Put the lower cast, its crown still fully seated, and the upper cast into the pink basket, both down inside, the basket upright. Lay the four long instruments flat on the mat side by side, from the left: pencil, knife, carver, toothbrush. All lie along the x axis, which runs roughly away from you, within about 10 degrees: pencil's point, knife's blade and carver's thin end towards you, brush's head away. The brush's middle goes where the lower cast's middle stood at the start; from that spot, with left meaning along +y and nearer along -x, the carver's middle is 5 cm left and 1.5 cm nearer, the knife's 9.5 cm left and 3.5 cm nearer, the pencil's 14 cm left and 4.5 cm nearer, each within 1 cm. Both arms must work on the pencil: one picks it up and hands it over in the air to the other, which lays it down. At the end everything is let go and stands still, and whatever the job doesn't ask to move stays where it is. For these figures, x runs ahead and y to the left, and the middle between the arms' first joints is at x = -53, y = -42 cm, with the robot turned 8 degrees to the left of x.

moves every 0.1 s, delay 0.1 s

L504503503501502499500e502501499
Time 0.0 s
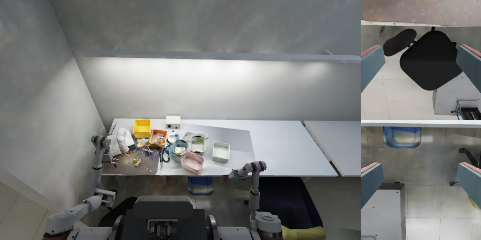C546 R594778380499597524600501503079e618772319 L389774396498600501600502503078e387761342

R503501499 L512509514503508498500e505503497
R503501499 L525517524506516496500e510507494
R502501500 L536523530509522495500e515510490
R502501500 L544526534511525495500e518512488
R502501500 L548526534511526495500e520511487
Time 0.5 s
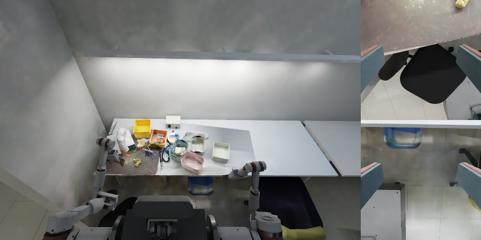C546 R594778380499597524600501503079e617772319 L401781407507599512597497475078e392764338

L548524531512525495500e520511487
L543519526512522496500e517510487
L533514519509516498500e513507490
L520508512505509499500e508503495
L507503505502503500500e502501498
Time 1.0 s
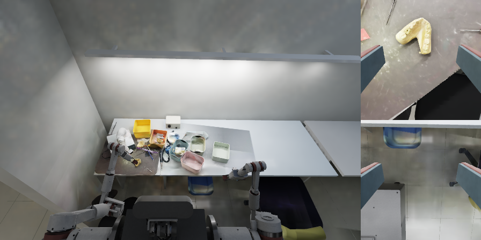C546 R594778380499597524600501503079e618772319 L422791421521594526579500439078e401769332

hold
L498500501
L498499501
L498499502
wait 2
L500506500500500500468
L501512501500500500468
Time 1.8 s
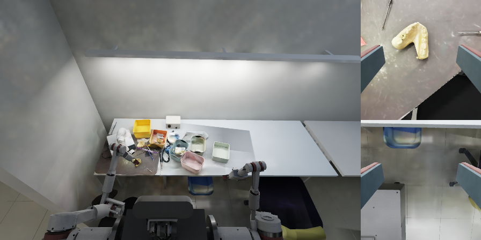C546 R594778380499597524600501503079e618772319 L424792422521594527578500437074e402770332

L501515500500499500476
L500515500500499500494
L500509499
L500509500499500500491
L500512501500500500491e492503496
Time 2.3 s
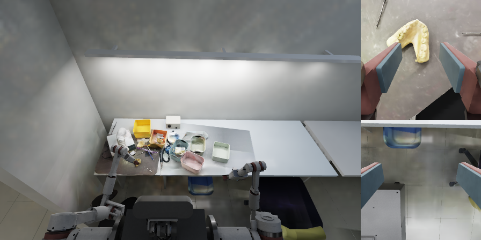C546 R594778380499597524600501503079e618772319 L425798422521594527579500438044e401772329

L500510500500500500493e491503496
L499510499
L500512500
L499514499
L499513499
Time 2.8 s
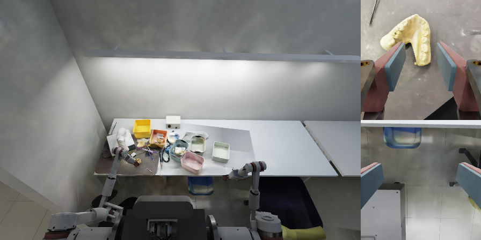C546 R594778380499597524600501503079e618772319 L425804423522594527578500438036e399773327

L499508500500500500464
L500503500500500500464
L500500500500500500476
L500500500500500500477
L500500500500500500477
L499494500
L500488500
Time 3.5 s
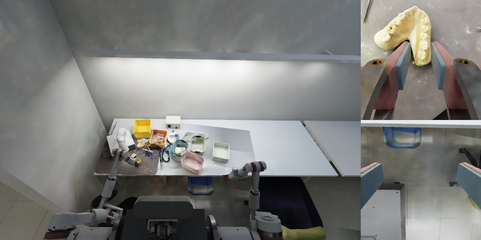C546 R594778380499597524600501503079e618772319 L425806422521594527579500438024e399773325

L500486500
L500487501
L500487501
L500485501
L500485501
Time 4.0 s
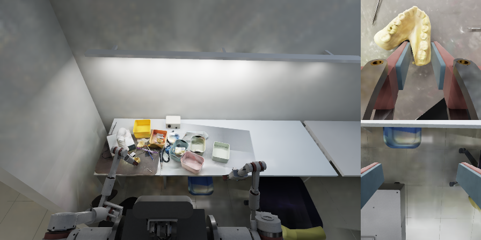C546 R594778380499597524600501503079e618772319 L424800422521594527578500437024e399772328

L500485501
L500485501
L501487501
L501487501
L500486500
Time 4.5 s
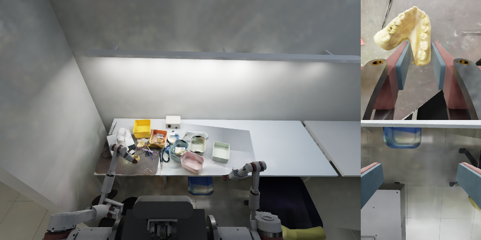C546 R594778380499597524600501503079e618772319 L424793422521594527578500438024e399770331

L500485501
L500490501
L501496501e495498503
Le495499501
hold
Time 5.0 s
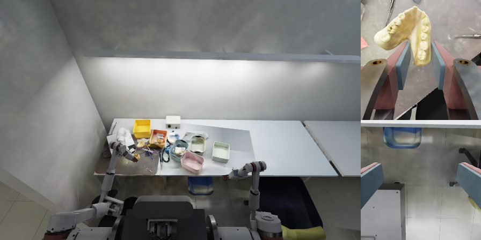C546 R594778380499597524600501503079e618772319 L425789422522594526578500437024e400768334

hold
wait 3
L508499502e502498503
L529495509500503498490e506493510
L558491516500507496490e512486520
L584486518500510496490e518478528
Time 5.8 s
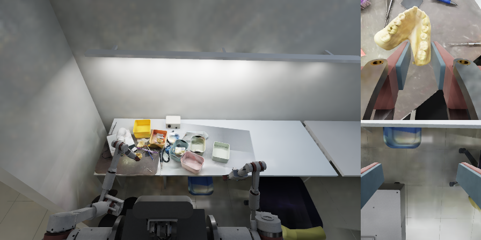C546 R594778380499597524600501503079e618772319 L433788425524594526576499435024e401765337

L602483515500511496490e523471533
L612482508500511497490e527464535
L613484499499511499490e530458536
L606487492499510502490e532453535
L593492489500507504490e532450531
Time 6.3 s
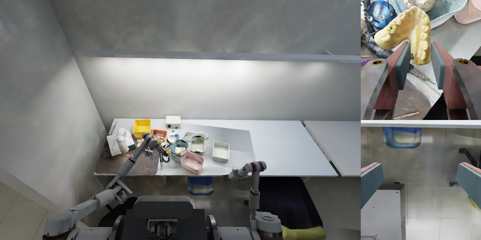C546 R594778380499597524600501503079e618772319 L488780430533592519563493423024e413748354

L577497488501504505490e531450525
L558500491502502506490e529452520
L542502496502500506490e526456515
L529502501503498506490e523462510
L517501504503497505490e517471506
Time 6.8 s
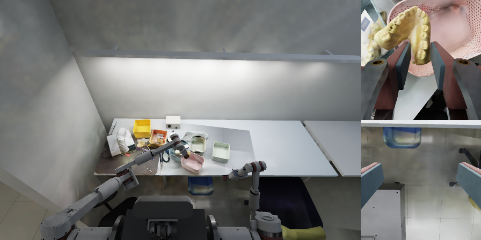C546 R594778380499597524600501503079e618772319 L521780426526595519560500420024e427725366

L508500503502498503490e510483503
L503500502e503494501
hold
hold
hold
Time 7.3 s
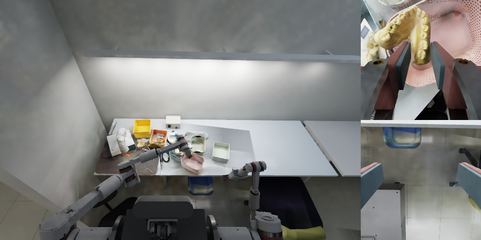C546 R594778380499597524600501503079e618772319 L525780427522595522562504422024e432719367

hold
L503504499
L507509498
L509512497e514514489
L509512497e516516487
L508509496
L503509498
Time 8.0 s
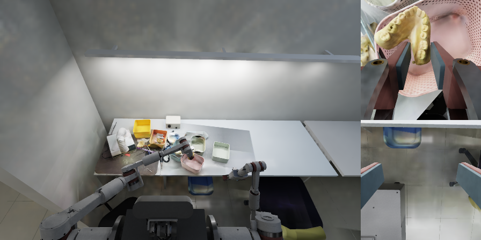C546 R594778380499597524600501503079e618772319 L528785426522595522563504422024e437722364

L500513500
L500515500e505512492
L500515500e505512492
L501515498
L500514499
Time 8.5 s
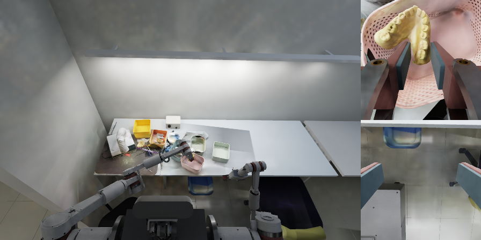C546 R594778380499597524600501503079e618772319 L529791426522595522563504422024e438726361

L500513499
L500513499
L500514500
L500514500
L499514500
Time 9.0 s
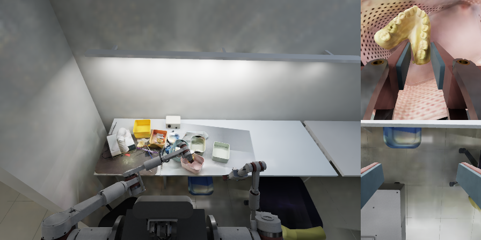C546 R594778380499597524600501503079e618772319 L529798427522595522563504422024e438729360

L499514499
L500513499
L500513499
L499513500
L500508500499500500514
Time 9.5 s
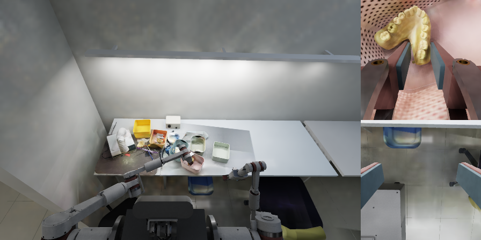C546 R594778380499597524600501503079e618772319 L529805426522595522563504422024e439730359

L500502500500500500508
L499500500500500500507
hold
hold
hold
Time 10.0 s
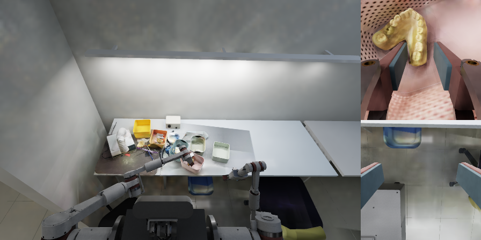C546 R594778380499597524600501503079e618772319 L530805426523595522562503422031e439730359

L500494500
L500488500
L500486500
L500485501
L500485501e502499499
L500491501e503502498
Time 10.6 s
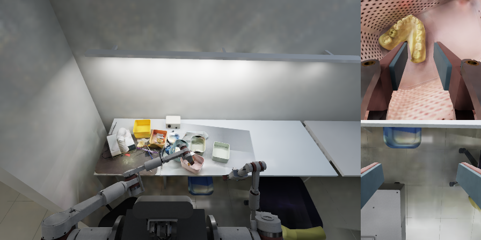C546 R594778380499597524600501503079e618772319 L529800426522595522562503422031e438729360

L501492499
L501488499
L500486500
L500485501
L500485501
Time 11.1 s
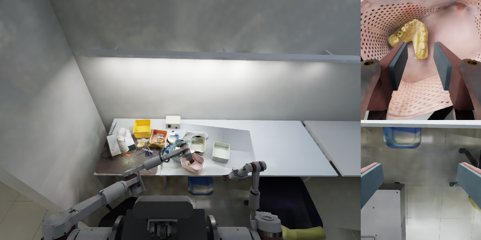C546 R594778380499597524600501503079e618772319 L529794426522595521562503422031e438728361

L501485501
L500485500
L500487500
L500487500
L500486501
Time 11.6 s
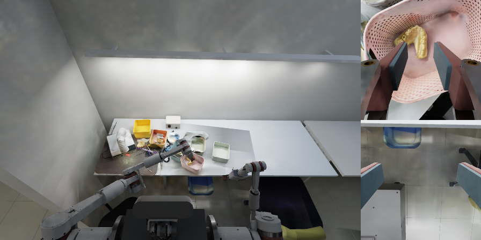C546 R594778380499597524600501503079e618772319 L529787426522595522562503421031e438725362

L500485501
L500485500
L501489500
L501495500
L500499500
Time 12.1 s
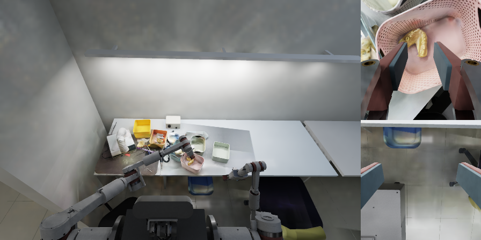C546 R594778380499597524600501503079e618772319 L529781426522595521562503422031e438722363

hold
hold
L498500502500498500500e500499500
L491500509499494500500e498499501
L481500516498488499500e496499502
L471500523496481499500e492499503
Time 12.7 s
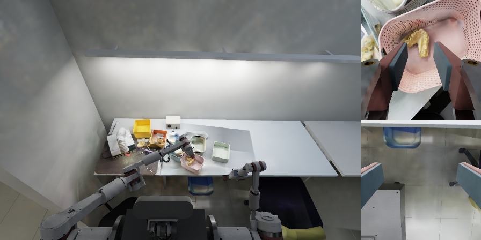C546 R594778380499597524600501503079e618772319 L527780428522595522567502426031e438721364

L462501529495476499500e491498504
L456501533495471498500e489498505
L448502534495467498500e487499505
L442503533494465498500e486499506
L438504531493463497500e485498506
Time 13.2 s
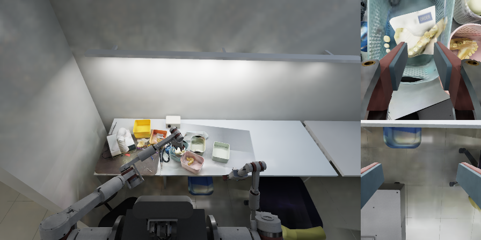C546 R594778380499597524600501503079e618772319 L504781443513597522595494470031e433721366

L435504527493461497500e484498506
L433505523493460498500e484498506
L433505519493460498500e484497505
L435505514493461498500e484497505
L439506509494463498500e484498504
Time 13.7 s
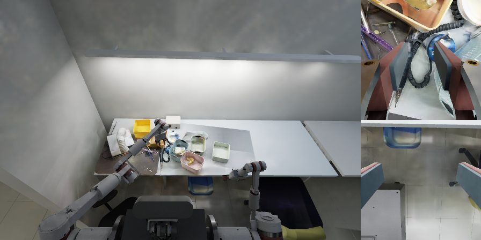C546 R594778380499597524600501503079e618772319 L469784455503599515589491544031e425719369

L444507505494465499500e485499504
L449507501494468499500e487497504
L456505499495472499500e488498503
L463505498495476499500e490497502
L471505497496480500500e493496502
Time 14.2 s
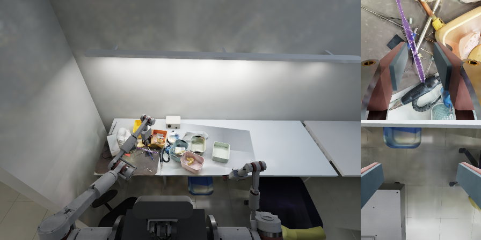C546 R594778380499597524600501503079e618772319 L442787456499600504548497587031e418719370

L479503497497486500500e494499501
L488502498498492500500e496499501
L496500499499497500500e499500500
hold
hold
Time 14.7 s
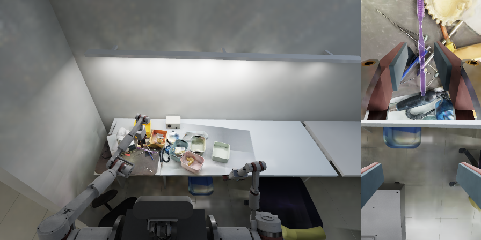C546 R594778380499597524600501503079e618772319 L435789455499600500531500595031e416717371

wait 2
L500506500
L501512500
L501514500
L501514500
L501510499e494504500
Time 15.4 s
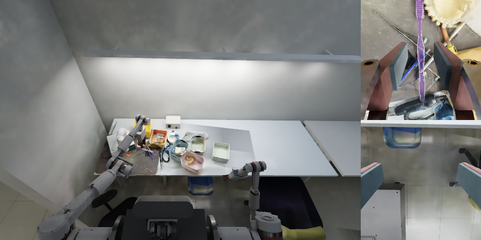C546 R594778380499597524600501503079e618772319 L434792456499600500531500595031e415717371

L501510499500499500500e493504500
L499512500
L500515499
L500510500
L500508500
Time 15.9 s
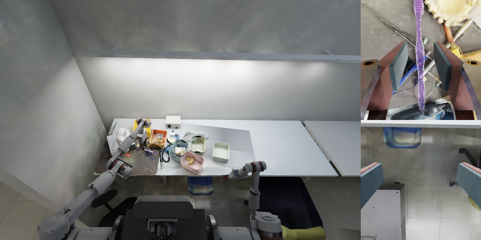C546 R594778380499597524600501503079e618772319 L435798456498600500530500595031e415719371

L500510500
L500507499
L500507499
L500509500e495500501
L500508499e494500501
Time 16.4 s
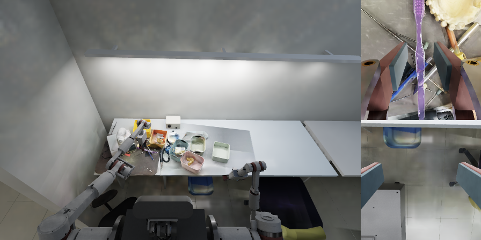C546 R594778380499597524600501503079e618772319 L435803456499600500530500595031e415719371

L498503500500500501469
L499500501500500500469
L500500500500500500481
L500500500500500500490
L500501500500500500490
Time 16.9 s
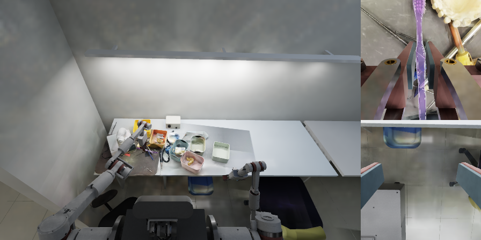C546 R594778380499597524600501503079e618772319 L435804455498600500531500595011e414718371

L500500500500500500490
L500494500
L500488500
L500486501
L500491500
L500491500
L500488500
